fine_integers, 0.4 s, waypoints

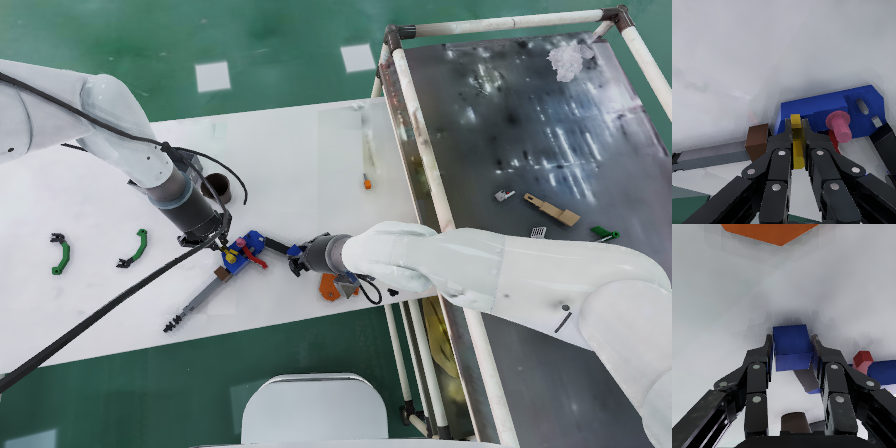R 324 52 20, 22 41 -89, -74 66 12, 31. L 334 222 57, -15 -10 -98, 56 -83 0, 8. Camera 138 0 809, 32 -6 -95, -2 -100 5
32432,5194,2031,-10836,25142,4175,3061,33394,22200,5652,29460,9014,-2663,767

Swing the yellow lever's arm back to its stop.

32416,5219,2035,-10830,25144,4184,2418,33806,21376,5680,30489,4842,-3346,0
